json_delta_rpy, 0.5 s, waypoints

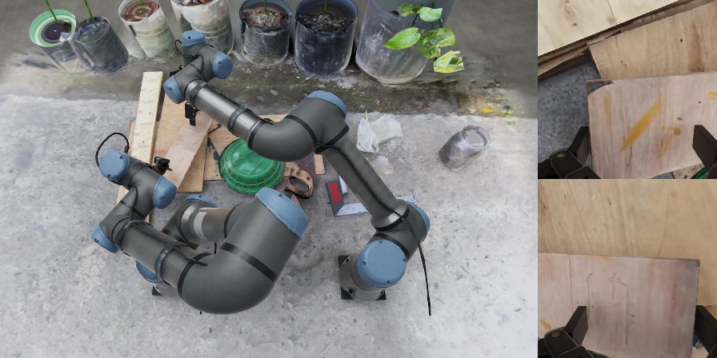R 568 286 86, -32 9 -94, 90 -27 -33, 88. L 292 367 86, 32 -10 -94, 91 -26 33, 88. Camera -196 4 1071, 46 0 -89, 2 -100 1

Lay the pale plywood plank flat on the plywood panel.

{"right": {"position": {"x": -4.3, "y": 10.4, "z": -28.6}, "rotation": {"roll": 0.0, "pitch": 0.5, "yaw": 0.9}}, "left": {"position": {"x": 2.6, "y": 5.9, "z": -26.2}, "rotation": {"roll": 0.0, "pitch": -0.5, "yaw": 0.6}, "grip": 0.99}}
